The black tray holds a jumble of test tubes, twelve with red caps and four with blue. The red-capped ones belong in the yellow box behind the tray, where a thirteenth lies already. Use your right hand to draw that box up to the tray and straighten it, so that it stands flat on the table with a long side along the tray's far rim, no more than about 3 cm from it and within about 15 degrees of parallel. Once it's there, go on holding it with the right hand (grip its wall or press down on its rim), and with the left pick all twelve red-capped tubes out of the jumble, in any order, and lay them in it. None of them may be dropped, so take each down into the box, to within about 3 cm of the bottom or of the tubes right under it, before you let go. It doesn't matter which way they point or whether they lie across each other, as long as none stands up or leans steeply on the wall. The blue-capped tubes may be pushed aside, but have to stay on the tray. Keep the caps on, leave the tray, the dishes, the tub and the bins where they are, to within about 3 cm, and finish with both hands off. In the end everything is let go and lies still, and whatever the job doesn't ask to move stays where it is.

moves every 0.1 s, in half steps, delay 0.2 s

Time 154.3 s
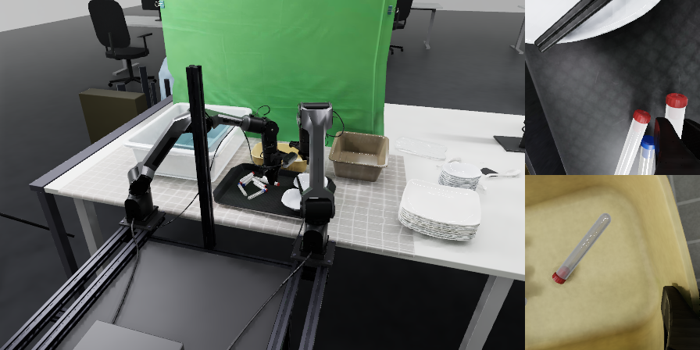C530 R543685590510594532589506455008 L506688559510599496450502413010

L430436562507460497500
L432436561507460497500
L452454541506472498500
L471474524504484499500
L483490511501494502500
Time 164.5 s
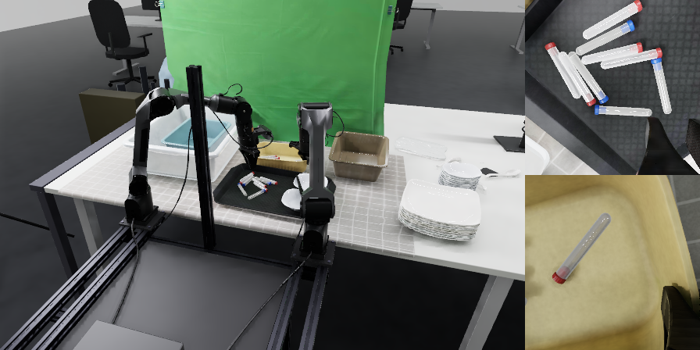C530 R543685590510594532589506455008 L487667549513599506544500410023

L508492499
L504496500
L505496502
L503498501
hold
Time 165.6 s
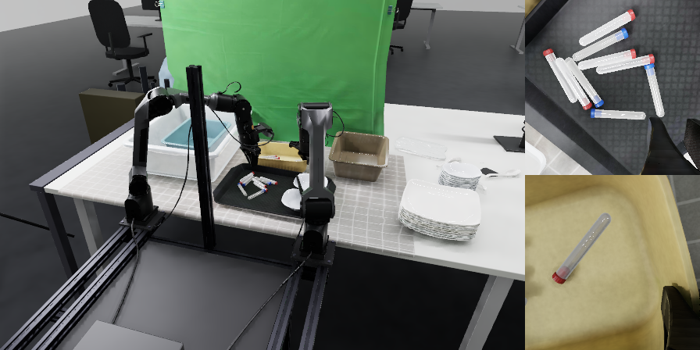C530 R543685590510594532589506455008 L489665550516598506545498411019

L496540583497470508500
L495538579498472507500
L492542578497472508500
L491544581497470508500
L490542577497472508500
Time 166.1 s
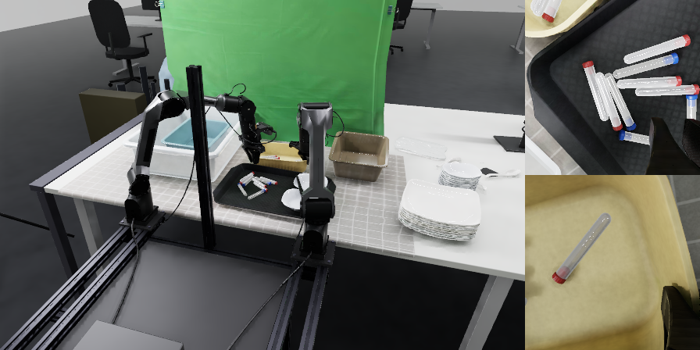C530 R543685590510594532589506455008 L489672566513599507561498421017

L487546576497472510500
L487552576495470510500
L487552570495472510500
L485568549497480510500
L487578527497490510500
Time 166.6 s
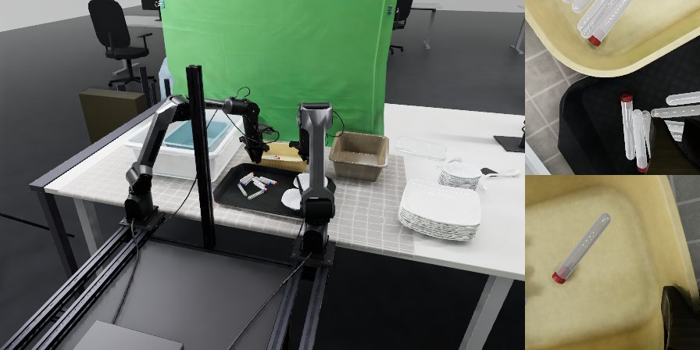C530 R543685590510594532589506455008 L491680582510599508575498434017

L489578515498496507500
L490566508
L489554504
L483536496
L477524490
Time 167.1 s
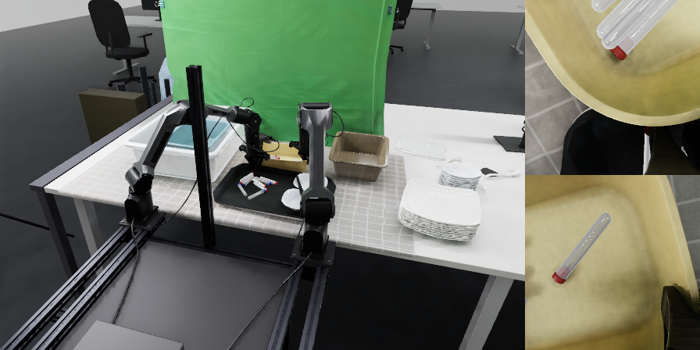C530 R543685590510594532589506455008 L490692584507599507578499437017

L472516483500498504500
L472508483
L476504484
L480504487
L481504486
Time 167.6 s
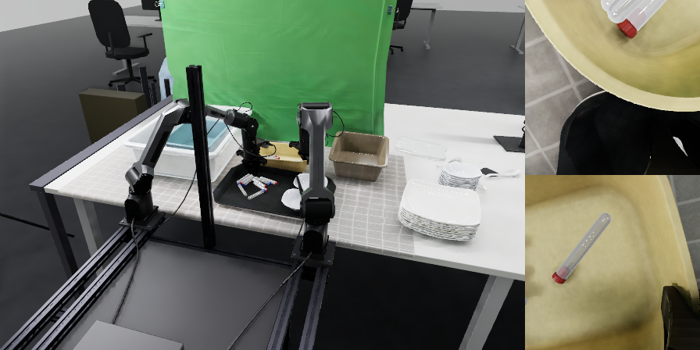C530 R543685590510594532589506455008 L486695581507600507578499438017

L481504486
L481504486
L482506488
L486506493
L488504498
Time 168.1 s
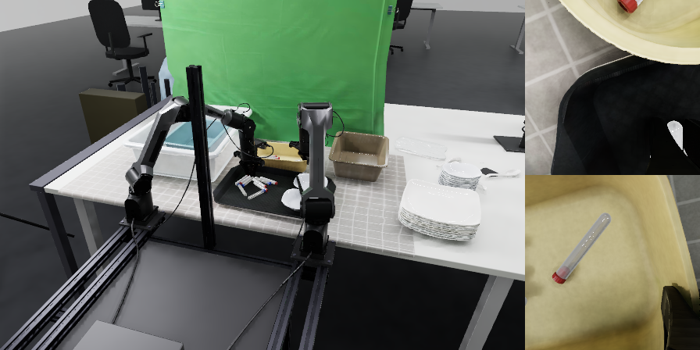C530 R543685590510594532589506455008 L484694579507600507578499438017

L489504500
L489504500
L489504500
L491504499
L496502500
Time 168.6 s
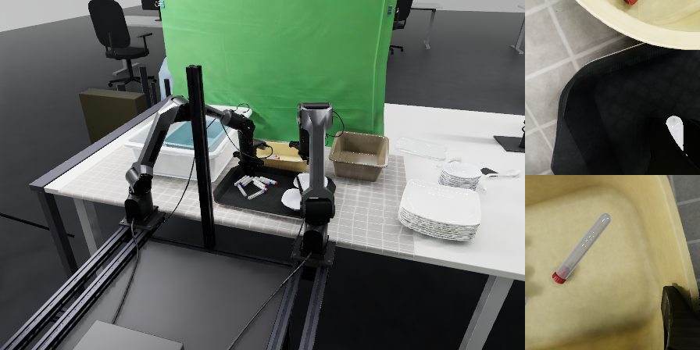C530 R543685590510594532589506455008 L483695578506600507578499438017

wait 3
L500504500
L500506500
L500504500
hold
L500502500500500500490
L500502500500500500490
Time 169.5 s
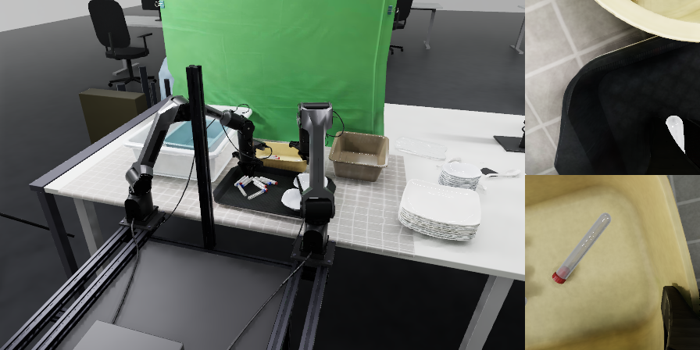C530 R543685590510594532589506455008 L483695578506600507578500438017

L501480502502506499495
L503456503504510499500
L514430514507522497500
L525414525509532494490
L530410533510538494490
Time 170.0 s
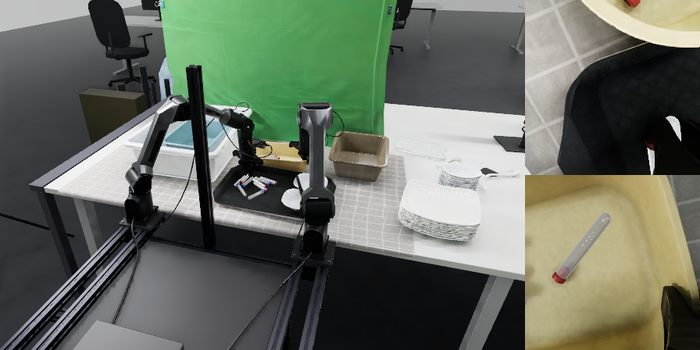C530 R543685590510594532589506455008 L484690579508599509576500435012

L530412538510538494490
L530414538510538494490
L530416538510536494490
L518450523504524499490
L506482509498512501490
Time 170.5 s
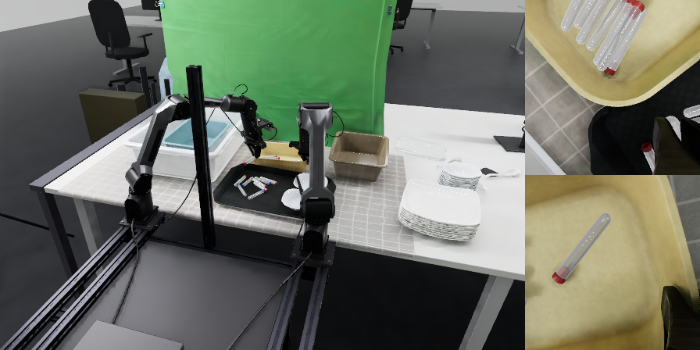C530 R543685590510594532589506455008 L492672587517597516556503417011

L498502501496504501490
L497506499
L497504499
L497504499
L498504501
hold
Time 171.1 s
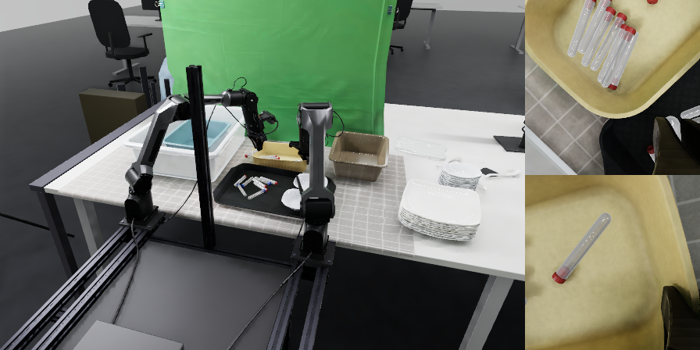C530 R543685590510594532589506455008 L493669588518597515551504414011

hold
hold
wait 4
L520498522504508494490
L541494544507516486490
L548494552509518486490
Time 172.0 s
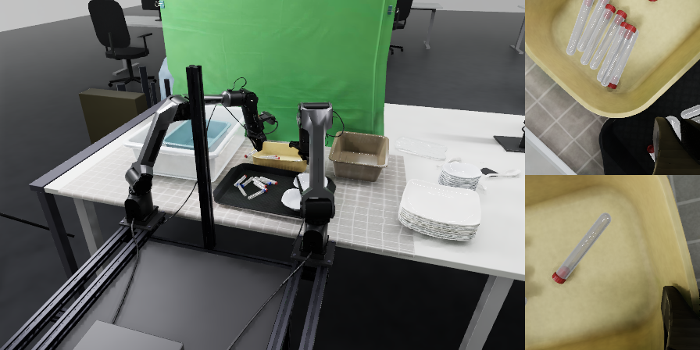C530 R543685590510594532589506455008 L494669589519597514550503414011

L553514552512522480490
L556534549515526477490
L544530536512520480490
L538544526512518480490
L534562515512518480490
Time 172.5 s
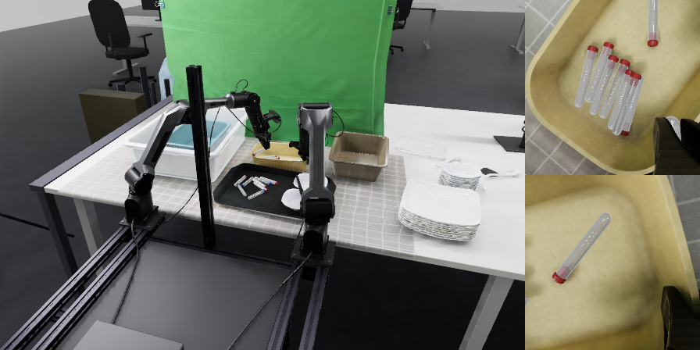C530 R543685590510594532589506455008 L503673599532593516536503407011

L530560512512518482490
L526556516512514487504
L521554522511508489500
L516542519508504493514
L510532513505500496511
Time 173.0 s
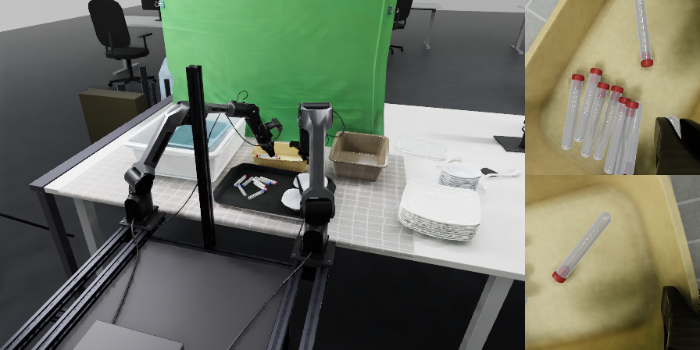C530 R543685590510594532589506454008 L508682599543589516527504404010

L493494498507508502506
L484452493512518502500
L481436484519530503500
L480436478522538506500
L481454458518542512500
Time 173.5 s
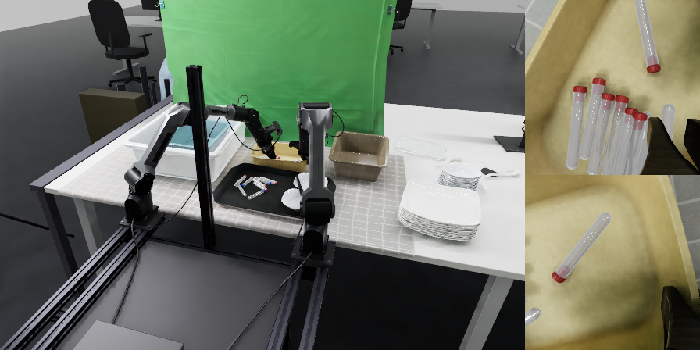C530 R543685590510594532589506455008 L508681600545588517518509402020

L484470442514544518500
L489488423510544524500
L496498409508546525500
L496504431505532519500
L496506431505532517500
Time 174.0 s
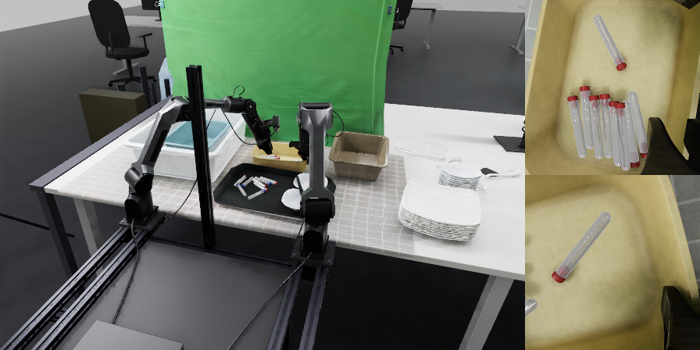C530 R543685590510594532589506455008 L505674590540591512488518402020

L496506424505534519500
L495504438505528517500
L496504431505532517500
L495506422505534519500
L495504438506528515500
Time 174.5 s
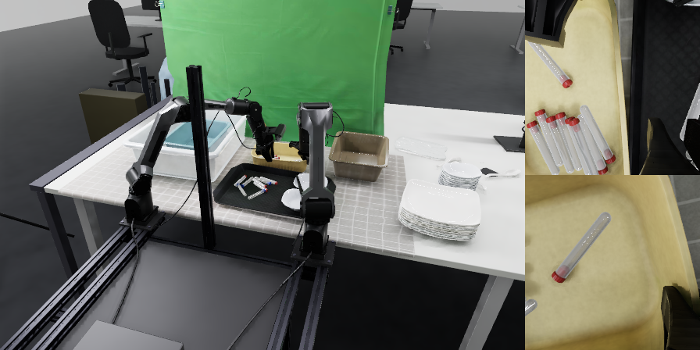C530 R543685590510594532589506455008 L505676576531595506466517408020

L494504431505532517500
L494506425505536519500
L493504438505528517500
L495508433505532519500
L497514428507536519500
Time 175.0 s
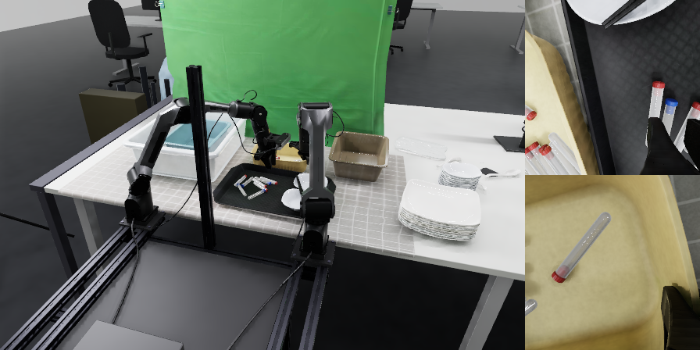C530 R543685590510594532589506455008 L505677562522598502444514418020

L498512445506528515500
L497528443505530517500
L495542439505534519500
L496536452507528517500
L497552471502518516500
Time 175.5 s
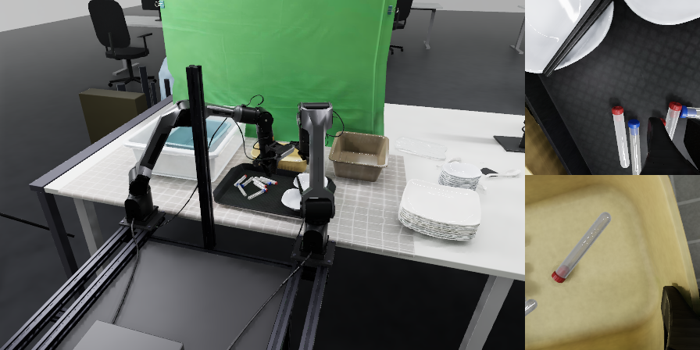C530 R543685590510594532589506455008 L505680551512599501428509431020

L496570489498508518500
L495574498498504518500
L492558501500502515500
L491540504500502511500
L486520514
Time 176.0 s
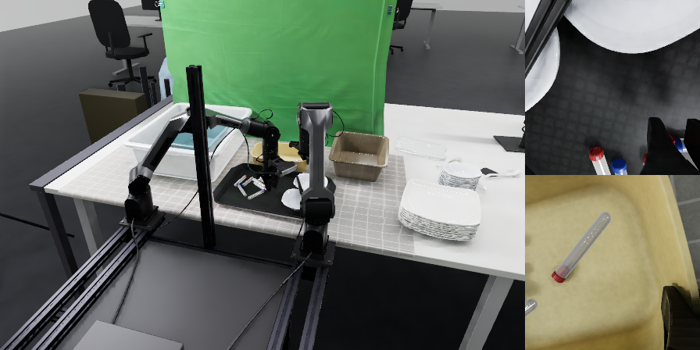C530 R543685590510594532589506455008 L505693547501600499422500437020

L481510523
L475506529
L472504533
L477500528
L482498524
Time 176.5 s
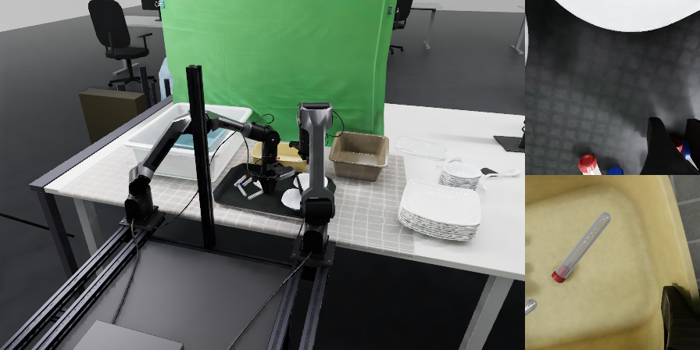C530 R543685590510594532589506455008 L501696550497600498422497437020

L485498521
L488498520
L488498518
L488498518
L489498515
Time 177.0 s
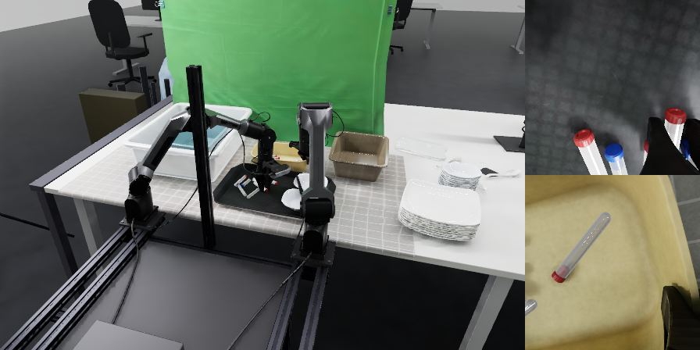C530 R543685590510594532589506455008 L498696553497600498422496438020

L492498512
L497498508
L498498505
L499498503
L499498503
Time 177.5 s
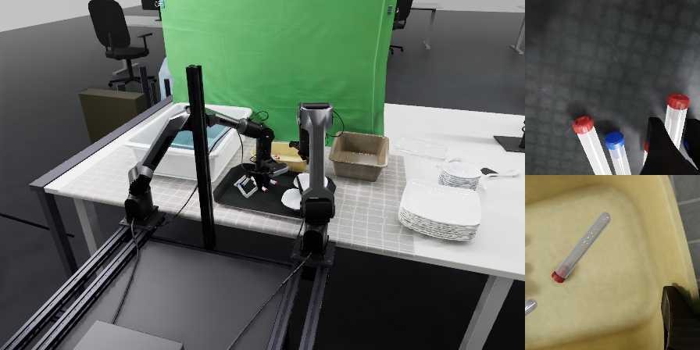C530 R543685590510594532589506455008 L497696555497600498422497438020

L499498503
hold
hold
hold
hold
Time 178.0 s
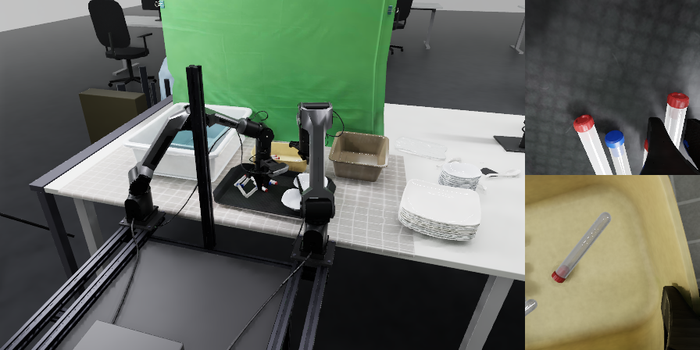C530 R543685590510594532589506455008 L497695555498600499422497438020

hold
hold
hold
L500500500500500500486
L498500501500500500486
L499478503501494497494
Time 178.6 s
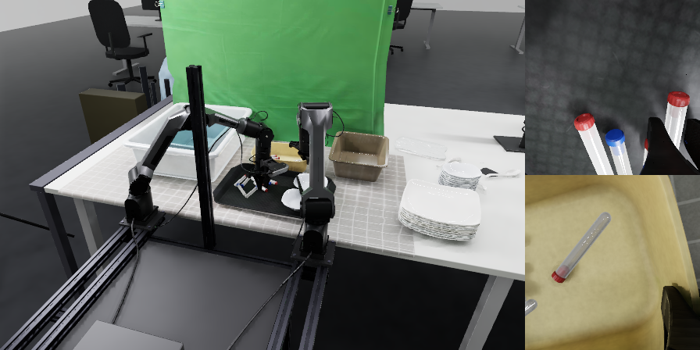C530 R543685590510594532589506455008 L497695555498600499422498438013

L500456504502486495500
L497436520503474490500
L495428536503464486500
L489428547501460487504
L488430552501458487500
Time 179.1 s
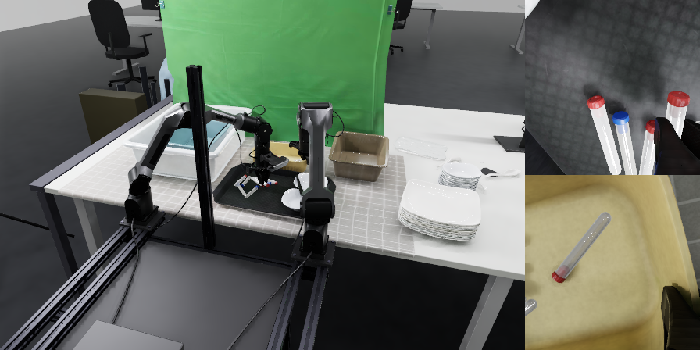C530 R543685590510594532589506455008 L497687558504600502428504431010

L488432550501458487500
L489432549501458487500
L494452533501470491500
L497474514500484496500
L497490503497494499500
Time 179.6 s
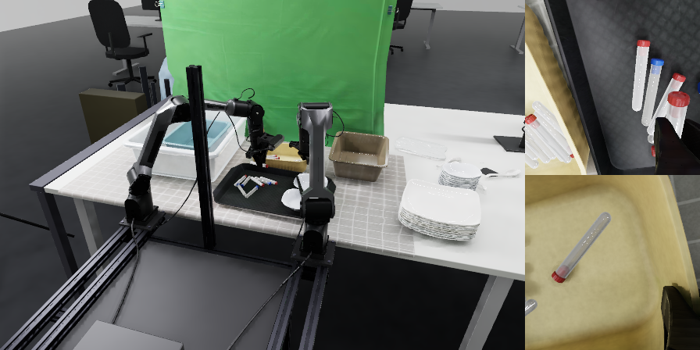C530 R543685590510594532589506455008 L496674569513599507450512414010

L499496498
L499496498
L500496496
L501496497
hold
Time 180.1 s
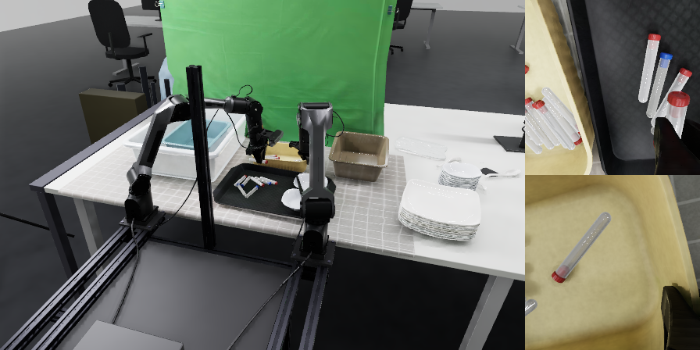C530 R543685590510594532589506455008 L495674570513599507452512413010

hold
hold
hold
hold
hold
